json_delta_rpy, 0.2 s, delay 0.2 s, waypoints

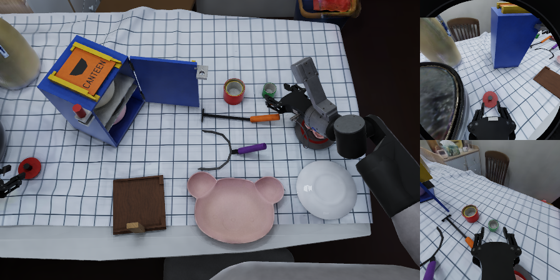R 565 -115 57, 71 41 -57, 50 -87 0, 55. L 356 550 52, 62 -36 -70, -50 -86 0, 37. Camera 116 73 856, 37 -1 -93, -1 -100 0

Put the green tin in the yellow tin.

{"right": {"position": {"x": 22.9, "y": 10.7, "z": -20.2}, "rotation": {"roll": 0.0, "pitch": -0.2, "yaw": 0.0}, "grip": 0.70}, "left": {"position": {"x": -0.4, "y": 0.4, "z": -0.6}, "rotation": {"roll": 0.0, "pitch": 0.0, "yaw": -0.1}, "grip": 0.52}}
